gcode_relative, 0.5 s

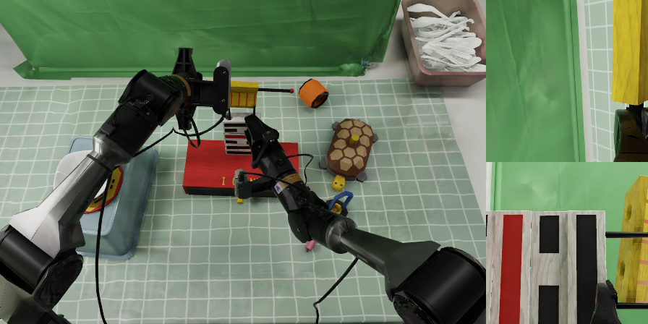R 398 -29 224, 88 47 -2, 2 1 100, 42. L 462 79 275, 67 -15 -73, -73 5 -68, 6. Camera 6 -30 848, 45 2 -89, 2 -100 -2

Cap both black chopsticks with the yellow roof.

T1 G91 G1 X0.0 Y0.0 Z0.0 A0.0 B0.0 C0.0 S42.8
T2 G91 G1 X1.1 Y0.7 Z1.3 A0.4 B0.5 C-0.2 S0.0
